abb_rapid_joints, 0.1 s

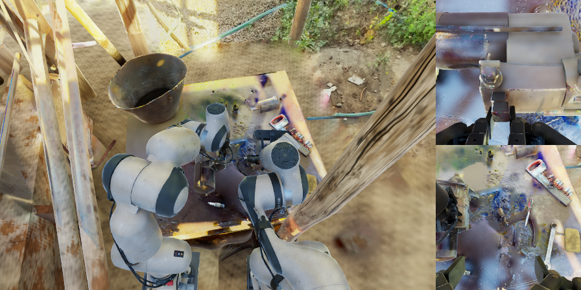R joints 8 -62 6 -163 -1 127 12, 347 -154 386, 46 0 -89, 0 -100 1, 89. L joints -2 6 -20 -132 -4 139 -114, 482 7 169, -1 -8 -100, 100 7 -2, 22. Camera -152 -7 1273, 53 3 -84, 5 -100 -1
T_ROB_R: MoveAbsJ [8.3,-62.3,5.7,-162.7,-0.9,127.2,11.8], vmax, fine, tool0;
T_ROB_R: g_MoveTo 89.2;
T_ROB_L: MoveAbsJ [-2.1,5.9,-20.0,-131.8,-4.1,138.5,-113.5], vmax, fine, tool0;
T_ROB_L: g_MoveTo 22.4;

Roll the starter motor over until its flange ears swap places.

T_ROB_L: MoveAbsJ [-2.3,5.4,-20.3,-132.1,-4.8,139.3,-114.4], vmax, fine, tool0;
T_ROB_L: g_MoveTo 0.0;
